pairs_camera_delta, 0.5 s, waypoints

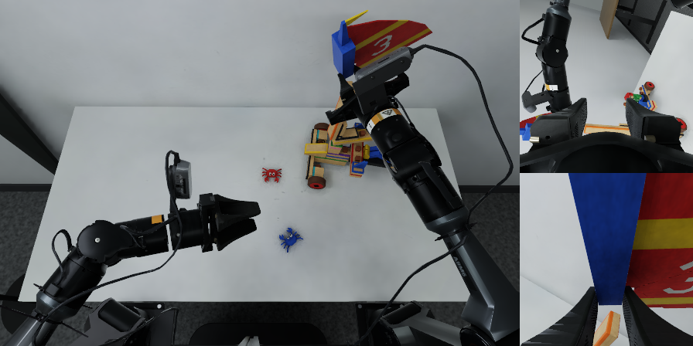R 168 -181 609, -23 -74 63, 87 -45 -20, 22. L -17 73 534, 95 -13 27, -13 64 76, 43. Camera 884, 1 -42 -91

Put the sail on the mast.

R: position x=+25 y=-5 z=+10 rotation rx=-16.1 ry=-8.3 rz=+17.2 grip=-13 | L: position x=+0 y=+0 z=-1 rotation rx=+0.1 ry=+0.2 rz=-0.1 grip=+1
